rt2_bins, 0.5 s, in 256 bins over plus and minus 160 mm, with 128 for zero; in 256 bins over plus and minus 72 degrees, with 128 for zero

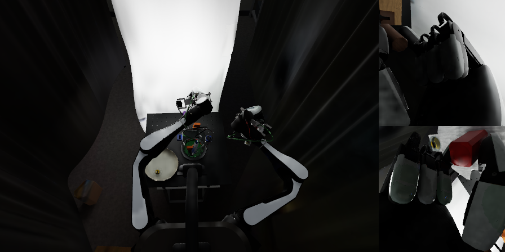R 451 -337 214, -4 -4 -100, -88 47 2, 26, tips 39 97 69, 43 48 76, 23 76 1, 39 72 -12, 53 71 -25. L 570 -21 234, -13 -4 -99, 98 -14 -12, 17, tips 33 -94 75, 36 -54 81, 15 -76 10, 30 -76 -4, 44 -76 -15. Camera -127 35 1157, 54 -3 -84, -4 -100 1

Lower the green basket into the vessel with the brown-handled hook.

0 128 128 128 128 128 128 255 128 128 128 128 128 128 128 128 128 128 128 128 128 128 128 134 125 89 130 129 134 255 128 128 128 128 128 128 128 128 128 128 128 128 128 128 128
